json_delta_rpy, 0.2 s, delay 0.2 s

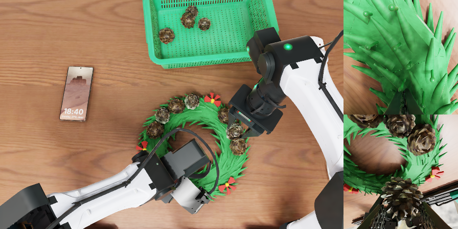R 246 -125 157, -25 28 -93, -63 -78 -7, 31. L 158 7 45, 14 -20 -97, -73 64 -24, 0. Camera 34 30 899, 32 -1 -95, 0 -100 1

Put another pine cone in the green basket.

{"right": {"position": {"x": 57.1, "y": -4.4, "z": 0.5}, "rotation": {"roll": -3.1, "pitch": -7.6, "yaw": 8.7}, "grip": 0.00}}
